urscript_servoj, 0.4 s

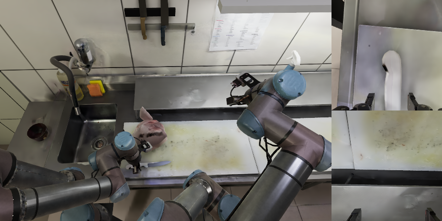R joints 45 -127 111 -94 -71 -41, 372 -362 611, 48 0 -88, 0 100 -1, 88. L joints 29 -102 148 -141 -92 25, 254 96 235, 1 -9 -100, 100 7 0, 48. Camera -94 -32 1242, 57 -2 -82, -3 -100 0
servoj([0.7789, -2.2137, 1.9292, -1.6486, -1.2331, -0.7237]) # right
rq_move(0) # right
servoj([0.5004, -1.7814, 2.5900, -2.4523, -1.5990, 0.4396]) # left
rq_move(115) # left

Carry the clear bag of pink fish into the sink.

servoj([0.5938, -1.8689, 2.5037, -2.2740, -1.6018, 0.5232]) # left
rq_move(1) # left
